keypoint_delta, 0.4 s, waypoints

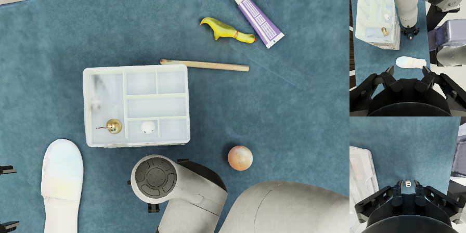R -58 968 -82, -8 99 -12, 5 -12 -99, 34. L -290 688 -82, 26 96 3, 9 0 -100, 85. Camera 998, 0 100 9, 100 0 0

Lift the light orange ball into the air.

R521450500497501504499499496 L507506498510496500510496500
